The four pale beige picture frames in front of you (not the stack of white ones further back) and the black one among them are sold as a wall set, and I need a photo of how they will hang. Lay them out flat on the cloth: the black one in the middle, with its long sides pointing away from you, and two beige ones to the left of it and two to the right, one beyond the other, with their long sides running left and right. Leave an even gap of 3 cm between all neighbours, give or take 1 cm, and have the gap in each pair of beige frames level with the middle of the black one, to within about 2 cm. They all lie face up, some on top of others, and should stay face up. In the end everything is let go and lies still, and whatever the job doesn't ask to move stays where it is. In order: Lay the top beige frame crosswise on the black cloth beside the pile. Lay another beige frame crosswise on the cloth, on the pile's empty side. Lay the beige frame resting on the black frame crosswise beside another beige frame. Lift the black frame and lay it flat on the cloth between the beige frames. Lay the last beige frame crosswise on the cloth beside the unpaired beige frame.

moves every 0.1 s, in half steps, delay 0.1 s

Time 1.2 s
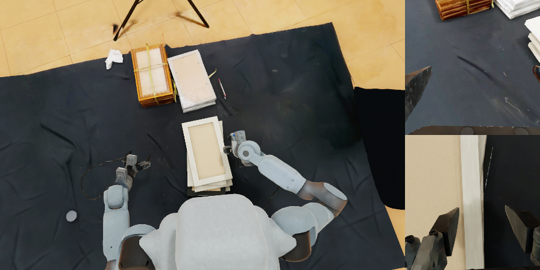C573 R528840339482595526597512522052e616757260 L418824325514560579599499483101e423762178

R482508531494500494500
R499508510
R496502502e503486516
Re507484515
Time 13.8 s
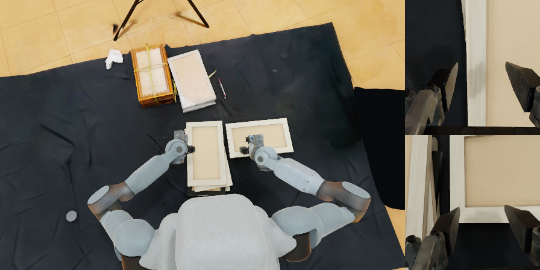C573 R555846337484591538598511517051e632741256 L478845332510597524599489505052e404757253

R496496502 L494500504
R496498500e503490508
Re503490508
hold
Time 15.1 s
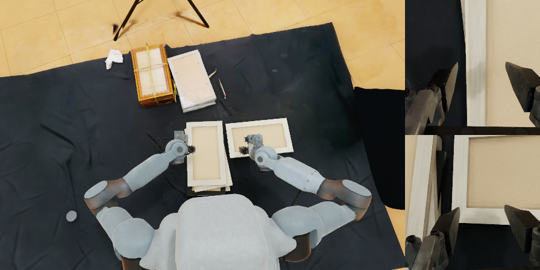C573 R555845337483591539598510519051e633740257 L477847334509597525599489505052e403754257

L500586494e517508513
L497588488e517504517
L492570495
L498540502
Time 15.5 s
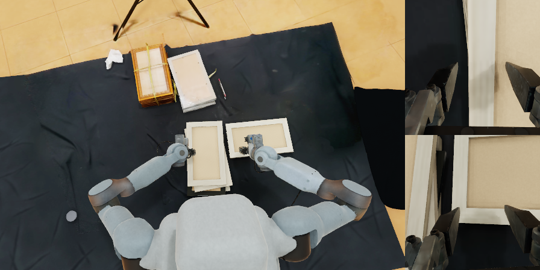C573 R555845337483591539598510519051e633740257 L477862333510596525599489505052e405755259

L500524498
L502512498
L504508496e501492514
L504504496500500500460e499490514
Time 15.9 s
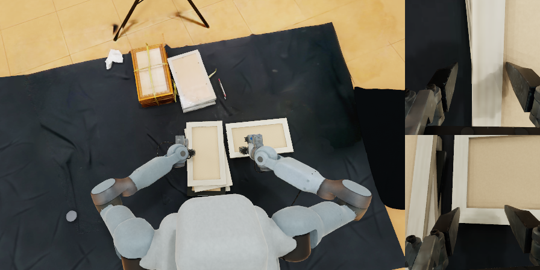C573 R555845337483591539598510519051e633740257 L477865333509597524599489506052e406756260

L500500500500502502460
L496502500500500502460
L498504498500500502472
L498504498500500502472
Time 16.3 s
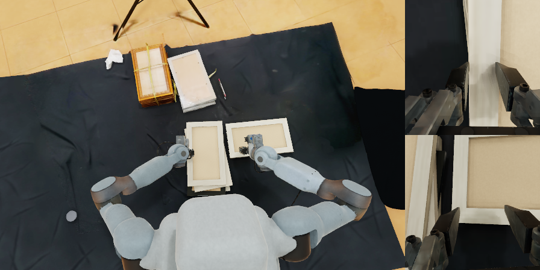C573 R555845337483591539598510519051e633740257 L477865333509597524599489505028e406755261

L498504498500500500472
L498504498
L498504496
L498504496
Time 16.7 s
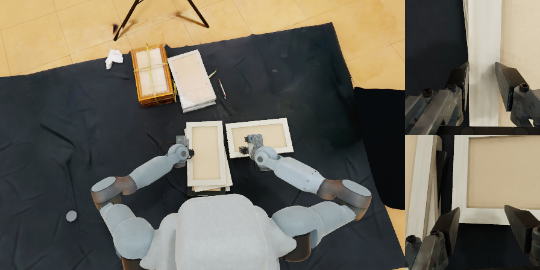C573 R555845337483591539598510519051e633740257 L477865333509596525599489505028e406755261

L498504496
L498504496
L498504496
L498504496
L498504496
L498504496
L498504496
L498504496
L498504496
L498504496
L498496496
L498490496
L496470498
L500452500500498500490
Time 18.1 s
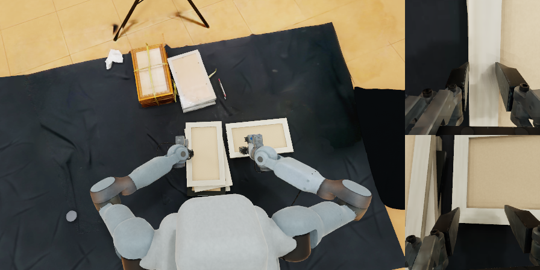C573 R555845337483591539598510519051e633740257 L475864331508597523599491506028e405754260

L486454499502486498490
L474466496504474496490
L443484480502460498490e467492461
L432492469500452498490e468494451
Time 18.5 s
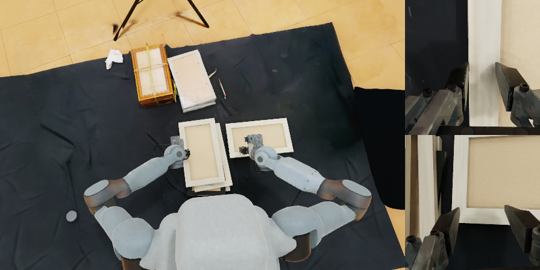C573 R555845337483591539598510519051e633740257 L467858329503597525597491524028e400752255

L428492468502446498490
L432492471502444498490
L436492473502446496490
L438492477502446496490
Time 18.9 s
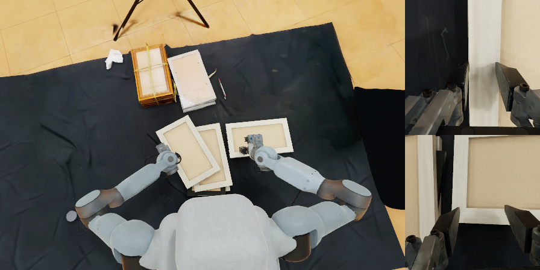C573 R555845337483591539598510519051e633740257 L451858322493597525580491559028e395752246

L439492481502444498490
L443492486502444498490e501514466
L447492490502444498490e506516470
L446494494502444498490
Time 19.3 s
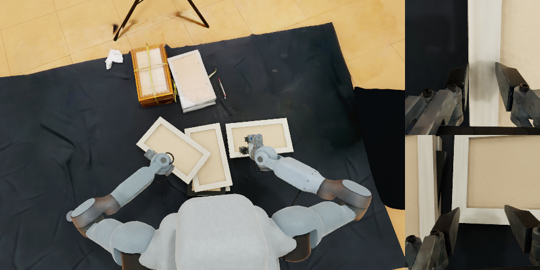C573 R555845337483591539598510519051e633740257 L437858317484597520550491586028e394753239

L450496500502444500490
L450496504502444500490
L453500510502446498490
L451504514502446498490
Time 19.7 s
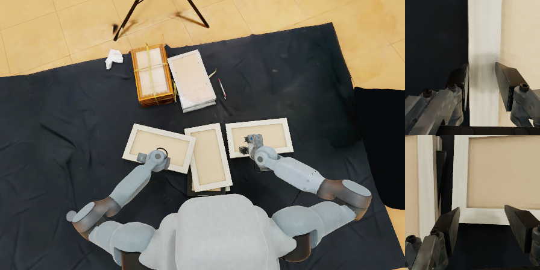C573 R555845337483591539598510519051e633740257 L426858316477597512513491599028e396756236

L463520515502458500490
L475536516502470500490e540536497
L489552511502484500490e547542494
L496560506500492498490
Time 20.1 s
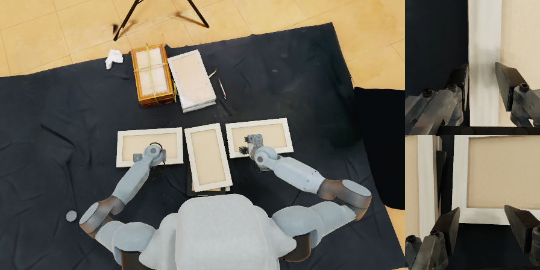C573 R555845337483591539598510519051e633740257 L420865318475596507490490599028e401761236

L498556502
L500544506
L502524506e529522494
L503510508e525518492
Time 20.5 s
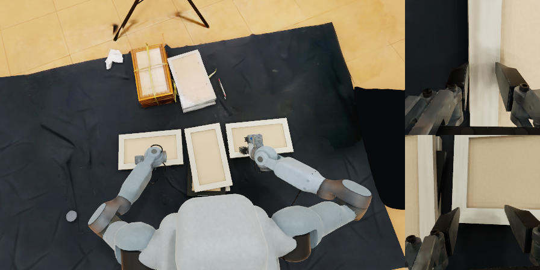C573 R555845337483591539598510519051e633740257 L419874318475597506490491599028e407765236

L503502508
L501498508
L504498506
L504498506
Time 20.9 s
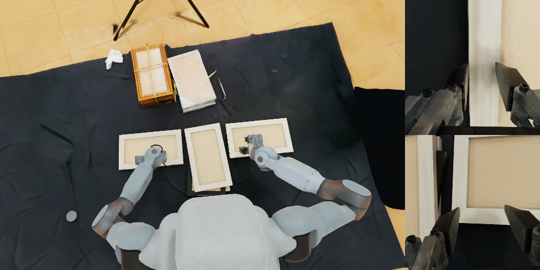C573 R555845337483591539598510519051e633740257 L420875318475597507489490599028e409767235

L504498506
L504498504
L504498504
L504498504
L502498504
L502498504
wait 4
L500502500
L498504500
L498506500
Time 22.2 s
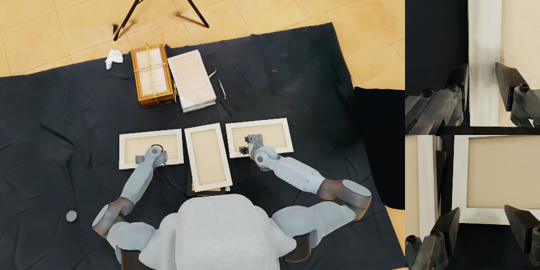C573 R555845337483591539598510519051e633740257 L420875319475597507489490599028e410767235

L498508498
L498504498498498500524e512510495
L498504496498498500524e512508495
L498504494498498500522
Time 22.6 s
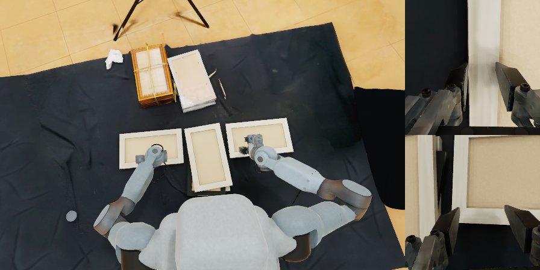C573 R555845337483591539598510519051e633740257 L420875320475597508489489599044e411768235

L499508486498500500507
L499508488
L499506490
L498502498
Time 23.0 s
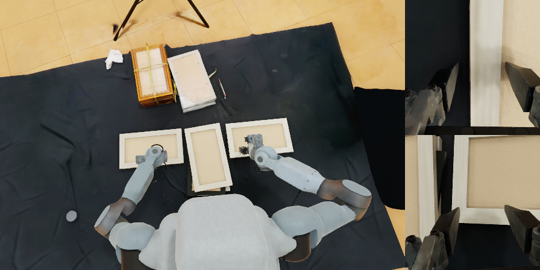C573 R555845337483591539598510519051e633740257 L420876319475597507489490599051e411768235

L498500498
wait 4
R494500498 L500490500
R490502497 L500480500
R462506495 L500450502
R436508491 L502424502
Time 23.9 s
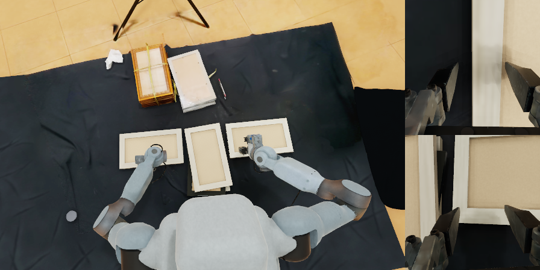C573 R553846337484591539598509518051e630742258 L420872318475597506488491599051e409767234

R409510489e456544529 L512424507504512502500e477488484
R399512488e445550532 L521438510504524502500e481490483
R405512489 L538462501504540500500
R421510490 L538472501506550504500
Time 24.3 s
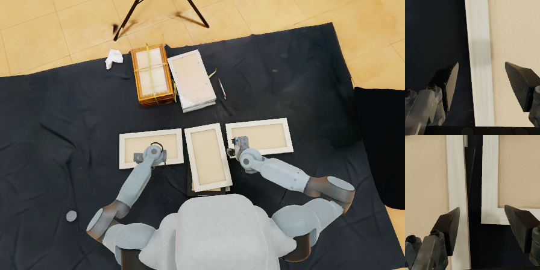C573 R534848334483591539598510519051e623750262 L422859320475596512504489599051e404764231

R454506496 L546480496504556504500
R474504500 L550480496504560504500
R496502504 L546478498506560506500
Re501492512 L548480496504558504500
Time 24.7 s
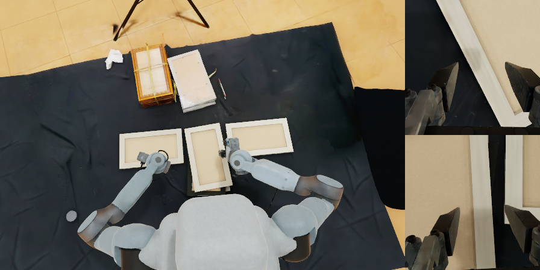C573 R527849334483591539598510519051e617754264 L431855319478594525545487589051e398759229

Re503488514 L550480496504558504500
L546478500506560506500
L548478498506560504500
L548478498506558504500
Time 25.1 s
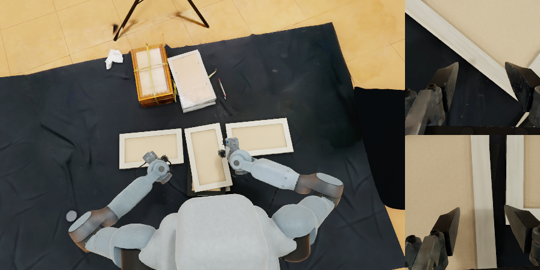C573 R527848334483590539598510519051e618753266 L440851319488593535578487562051e392753228

L546476498506558504500
L548478498504558504500
L538480499504550504500e486482499
Re503490510 L534482501504542504500e490488497
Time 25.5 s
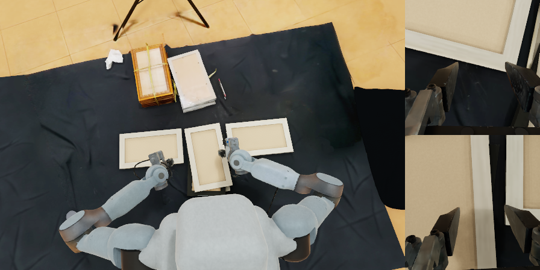C573 R527849334483591539598510519051e618753266 L449846319500591541596489526051e387747228

Re505488512 L520490498502524502500
L510494499502512500500
L506498502
L502498500
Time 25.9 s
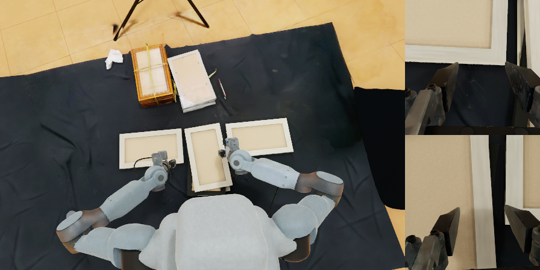C573 R527849334483591539598510519051e618752267 L452845318504591542598490514051e386746228

L502500500
hold
hold
hold
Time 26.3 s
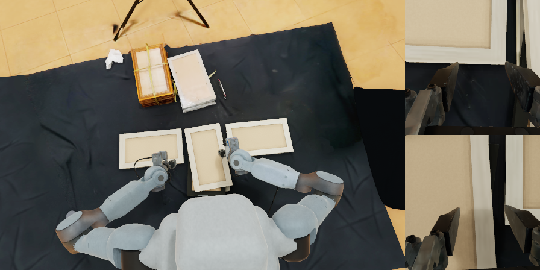C573 R527849334483591539598510519051e618752268 L452845318504591542598489514051e386745228

hold
R500512500
R500522500
R500556498
R498586496
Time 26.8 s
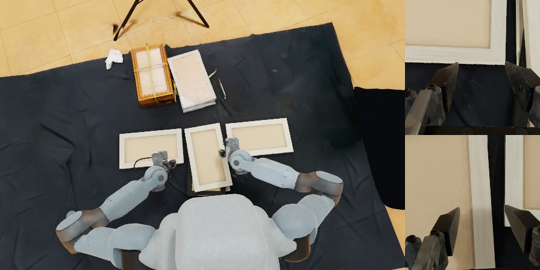C573 R527853335483590540598511519051e616753268 L452845318504591542598489514051e386745228

R505588490496500500500
R507572492
R504544498
R500526496
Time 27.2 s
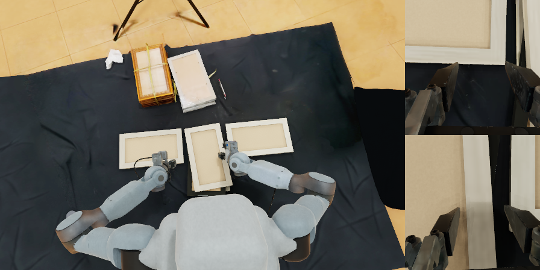C573 R528867334483591538598511518051e613757267 L452845318504591542598489514051e386745228

R498512498
R496508498e495510490
R496504496500500500460e497508490
R496502496500500500460
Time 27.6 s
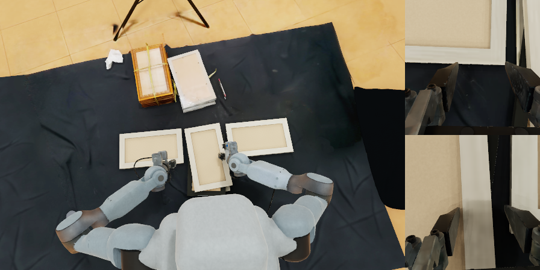C573 R528868334483591539598511518042e612758267 L452845318504591542598489514051e386745228

R498500498500500500460
R502502498500500500473
R502502498500500500473
R502502498500500500473
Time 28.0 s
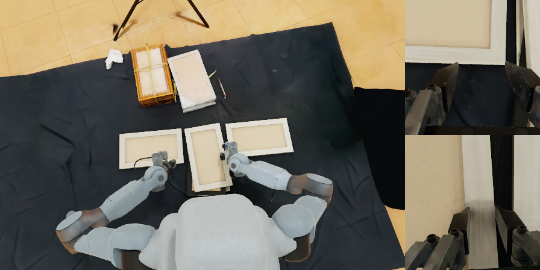C573 R527868334483591539598511518028e612758266 L452845318504591542598489514051e386745228

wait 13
R502494498
R502488498
R502468498
R500450502500496502490
R517456507502482502490
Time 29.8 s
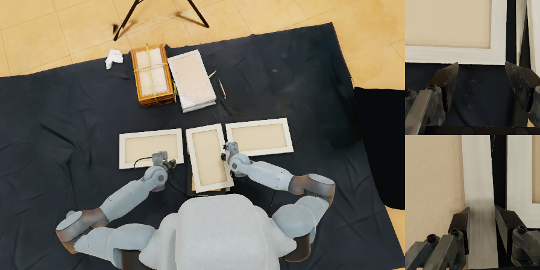C573 R530865332484591537598510519028e615755266 L452845318504591542598489514051e386745228

R539468513502470502490
R575484512502458500490
R587490511502448502490
R594494507502446500490
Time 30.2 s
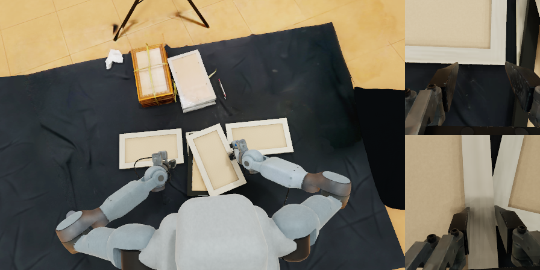C573 R541861333471591531587511548028e625744267 L452845318504591542598489514051e386745228

R596494507502446498490
R586494503500444500490
R584494502500444500490
R582496498502444500490
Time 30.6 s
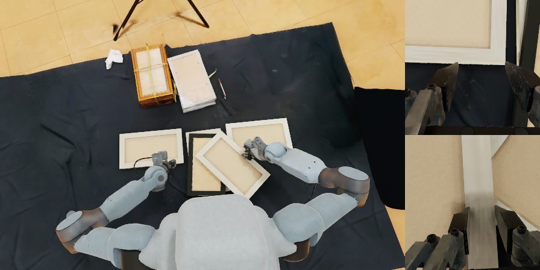C573 R558861332461591517560511579028e632732269 L452845318504591542598489514051e386745228

R581496494502444500490
R577496488500444498490
R575496486500444498490
R570504479500446500490
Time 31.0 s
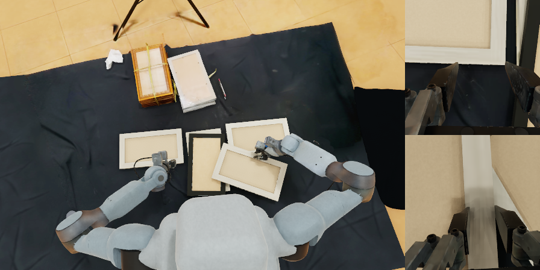C573 R573861328458591500523511597028e633727273 L452845318504591542598489514051e386745228

R568516475500448500490
R550534478500460500490
R537548483500470500490e475536512
R519550489500484500490e473542508
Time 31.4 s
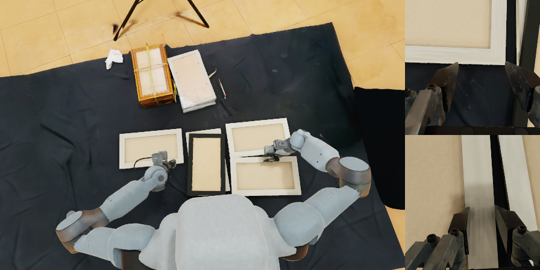C573 R584867323460591488492510599028e630729276 L452845318504591542598489514051e386745228

R507548492
R500530500
R498516502
R498504502
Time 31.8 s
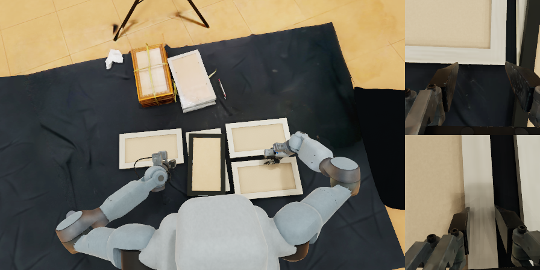C573 R585874322460591487490510599028e626734277 L452845318504591542598489514051e386745228

R496500502
R494498502
R494498502
R494498502
R494498502
R496498500
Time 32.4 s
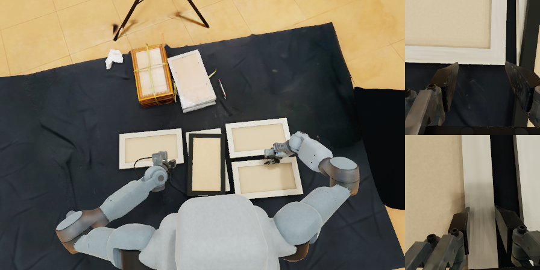C573 R585874322460591487490510599028e626735277 L452845318504591542598489514051e386745228

hold
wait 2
R496502496
R494504494
R498506496
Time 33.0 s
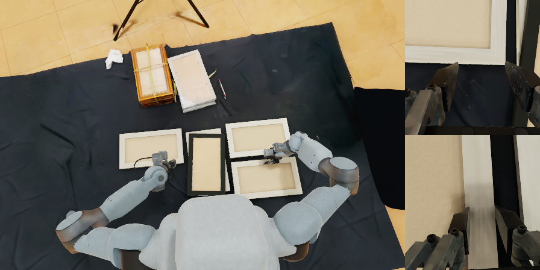C573 R584874322460591487490510599028e626735277 L452845318504591542598489514051e386745228

R502508498
R502506500500498498525
R500502500500498498525
R500502500500500500522
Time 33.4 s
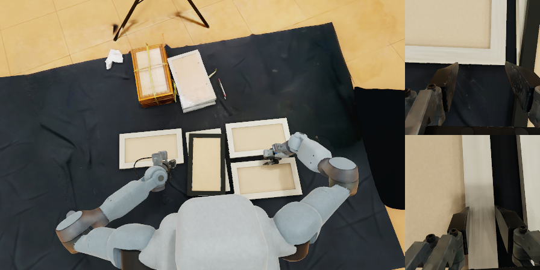C573 R584875321460591486490510599045e626735277 L452845318504591542598489514051e386745228

R502502500500500500507
R504502498
hold
hold
